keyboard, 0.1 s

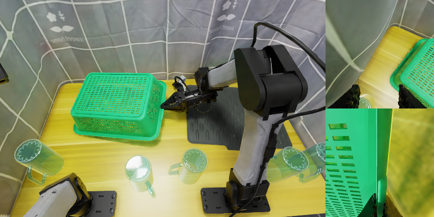R 16 521 387, -94 31 -13, 30 95 10, 8. L -346 243 252, -37 71 60, 85 1 52, 40. Camera 592, 2 81 59, 100 -2 0

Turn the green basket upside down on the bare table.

R> d2 f6 s2 l2 x8
